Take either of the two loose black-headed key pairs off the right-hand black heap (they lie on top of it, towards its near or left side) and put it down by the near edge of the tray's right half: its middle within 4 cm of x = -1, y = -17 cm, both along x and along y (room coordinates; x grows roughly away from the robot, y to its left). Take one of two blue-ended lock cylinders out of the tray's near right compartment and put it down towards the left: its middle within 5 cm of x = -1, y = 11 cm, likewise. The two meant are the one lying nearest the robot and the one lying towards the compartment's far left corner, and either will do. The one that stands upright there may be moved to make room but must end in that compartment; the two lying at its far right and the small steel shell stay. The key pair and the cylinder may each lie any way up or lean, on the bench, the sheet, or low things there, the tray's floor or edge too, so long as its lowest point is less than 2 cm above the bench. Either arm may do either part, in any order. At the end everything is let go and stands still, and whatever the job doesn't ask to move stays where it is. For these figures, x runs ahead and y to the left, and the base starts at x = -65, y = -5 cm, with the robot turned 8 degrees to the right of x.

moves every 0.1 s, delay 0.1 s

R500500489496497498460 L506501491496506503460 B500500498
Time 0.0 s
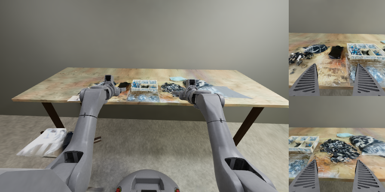C533 R567614437500546589600500500119e555592281 L449610444500542591600499501119e436589285 E500533

R500500479492494496460 L512502482491512505460
R499499470491492495460 L514501475490514506460
R499497466491492496483 L516501471491513506460
R499499476494495497492 L509501480494508504460
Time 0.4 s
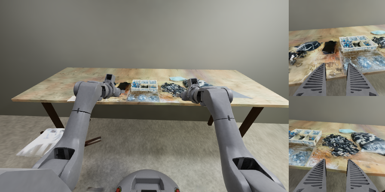C533 R567614428495555584600495508062e560592281 L455612435511552585599504485055e429587286 E500533

R499501475494495497500 L510501480494508504474
R497502467492494497500 L518502473492512505490
R499502473494495497500 L511501479494509504500
R500503472493495496500 L508500480494508505500
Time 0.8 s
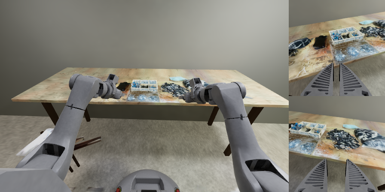C533 R566613416490562578598493518058e571592280 L462614425519561577595508469017e419581289 E500533

R504502466490495494500e585475505 L517502473492512505500
R510500468491496494500e577473505 L502500480493507506500e450449512
R513499458489495493500e577467504 L501500477492508507500e456443515
R515498451488494492500e575462501 L505500471490511508500e463439517
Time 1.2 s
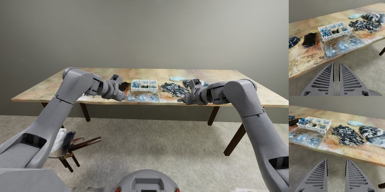C533 R563614408487568573597493524058e588587279 L472616415528569566589508454017e407568292 E500533

R515497459490495493500e559466500 L498496481494508507500e476453513
R516497459490494492500e552466499 L495491488496506507500
R515495461491494492500e543466499 L512498478493510506500
R512494478495497494500 L506495486495508504500
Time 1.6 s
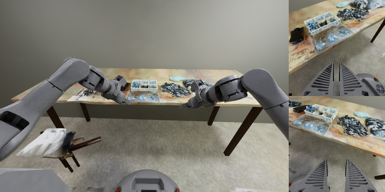C533 R564615393486577562594491533058e604578279 L476618404530578555581509442017e399553297 E500533

R508495479496496496500 L505492487496508504500
R502498469493494496500e525475497 L513499475493511505500
R504499476495495496500e524474497 L509495483495508504500
R508494480496496496500 L509492487496508504500
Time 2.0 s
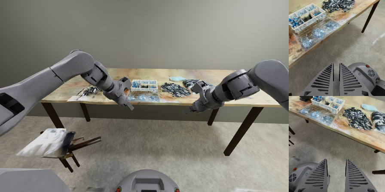C533 R566614381486583553590489541058e614568279 L481619394532585542571508430017e399539303 E500533

R502497470493494496500 L515498476493511505500e507462517
R503497477495496496500 L511493484495508503500
R505496478495496496500e519469498 L512488490496508503500
R502498469493494496500e520464498 L517498478493511505500
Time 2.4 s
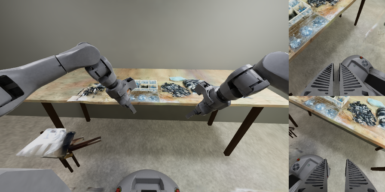C533 R565615369486589543587490549058e620560278 L487621383531591528560504420017e402528309 E500533

R505491481496496496500 L514494485496508503500
R503493480496496496500 L514492487496508503500
R502495471494494496500 L517500475492511505500e523471516
R503496478495495497500e510476499 L515495485495509504500
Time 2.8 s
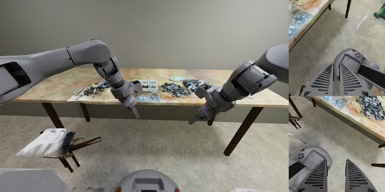C533 R565613360487593536583490555058e625552278 L492622374529594516550499413017e407520314 E500533

R504496478495495496500e509475500 L517491489497509503500
R504490476495495496500 L520498477493512504500
R502491482497496497500 L516498481494509503500e525474510
R503493481497495497500 L517496484495509503500e528471509
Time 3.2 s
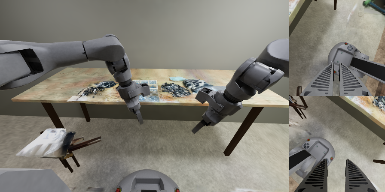C533 R566613348489596526578492562058e628542278 L497623363524597501536492407017e419511320 E500533

R502497469493494496500 L521495481494512504500
R502490482496496497500 L519495485496510503500
R502485488498495497500 L519497483496510503500
R501492477495494497500 L518501478494511504500e540478505
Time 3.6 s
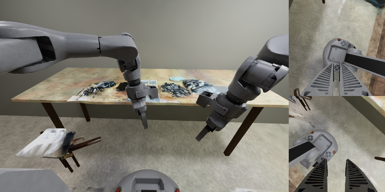C533 R566615334492599512573497568058e629535278 L503623354518598490524486404017e431502323 E500533

R501485489499495497500 L518499481495509503500e538477503
R501486494500496497500 L518494488496509502500
R499493488497495497500 L514497487495509503500
R499493490497495498500 L512499489496508503500
